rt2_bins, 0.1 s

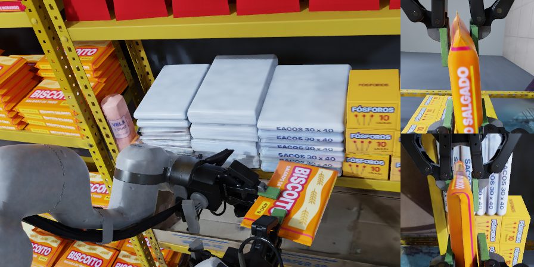R 276 -70 379, 98 -18 -11, 11 -1 99, 25. L 336 -50 370, -26 -96 2, -10 1 -99, 24. Camera -251 -203 1042, 72 33 -62, 25 -95 -20

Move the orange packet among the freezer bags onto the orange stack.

0 128 128 128 128 128 128 237 129 129 129 127 128 129 255
